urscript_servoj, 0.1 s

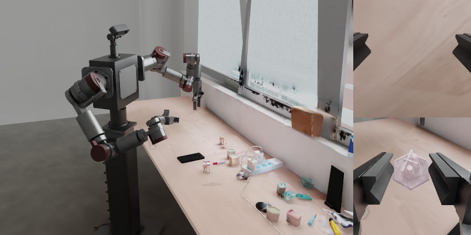R joints 126 -71 -89 -82 92 90 -61, 322 -59 229, -9 95 -30, 100 10 0, 38. L joints 37 52 -63 -114 -76 125 -71, 328 417 138, 2 -8 -100, 0 -100 8, 82. Camera 934 -1679 869, -32 88 -34, 94 34 0
servoj([2.2045, -1.2400, -1.5614, -1.4297, 1.6120, 1.5776, -1.0642]) # right
rq_move(137) # right
servoj([0.6471, 0.9095, -1.1067, -1.9927, -1.3204, 2.1825, -1.2371]) # left
rq_move(3) # left

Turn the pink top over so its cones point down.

rq_move(184) # right
servoj([0.6661, 1.0850, -1.0661, -1.9784, -1.2033, 1.9961, -1.3131]) # left
